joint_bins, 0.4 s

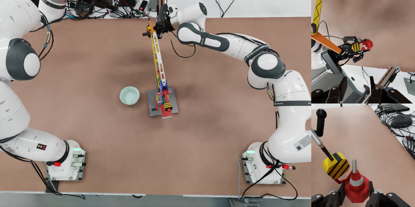R joints 3 86 72 -54 -42 146 -45, 707 73 170, 16 77 -62, 98 -19 2, 44. L joints -14 24 7 -89 -61 116 -136, 704 253 360, 13 -78 -61, 48 59 -65, 44. Camera -124 9 1060, 38 3 -93, 2 -100 -3

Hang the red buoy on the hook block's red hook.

124 133 123 114 149 162 90 13 128 128 128 128 128 128 129 127
